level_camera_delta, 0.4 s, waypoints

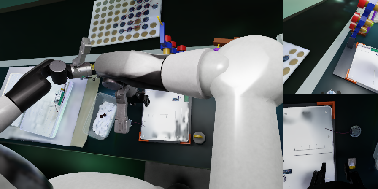R -267 709 232, -10 99 -6, -98 -9 15, 42. L -344 700 409, 76 59 29, 37 -2 -93, 28. Camera 773, -32 89 33, 94 34 0

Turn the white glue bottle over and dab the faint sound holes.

R520450480461539551505 L540430440506518462472
